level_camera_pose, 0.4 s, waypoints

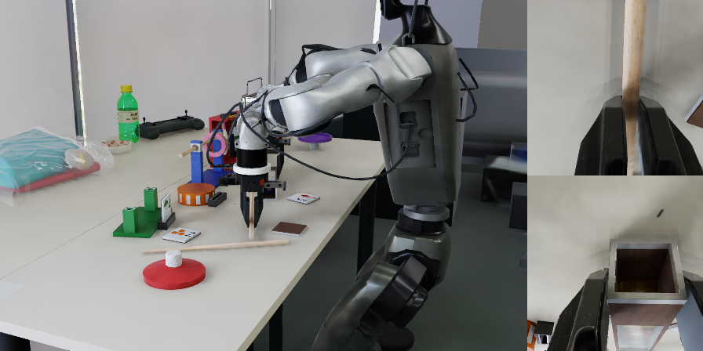R 13 382 1349, -1 91 -42, 100 0 -2, 32. L -21 384 1051, -1 100 -1, 100 1 1, 7. Camera 400, 0 27 96, 100 0 0
R503596587499591458600500498032 L495596513499600499600501501007

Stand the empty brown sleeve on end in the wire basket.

R503596587499591457600500498021 L495597512500600499600500500000
